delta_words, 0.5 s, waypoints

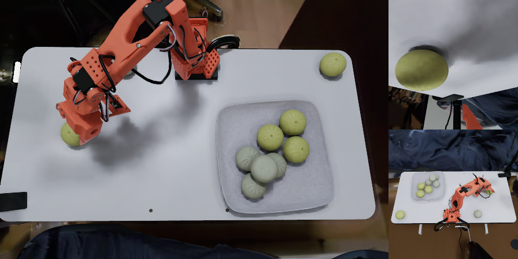R -216 464 98, -41 84 -34, 64 1 -77, 71. Camera 531, 2 97 23, 100 -2 0

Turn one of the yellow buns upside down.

R left 4 down 8 away 4 cw 4 tipright 2 open 1
